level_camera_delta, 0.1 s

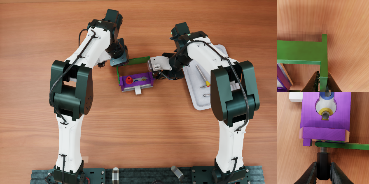R 75 859 364, -49 87 -12, -22 1 98, 14. L -66 856 428, 30 95 2, -17 4 99, 5. Camera 892, -2 95 33, 100 2 0

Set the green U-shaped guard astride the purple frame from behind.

R494500499500500500486 L504501501499500499495
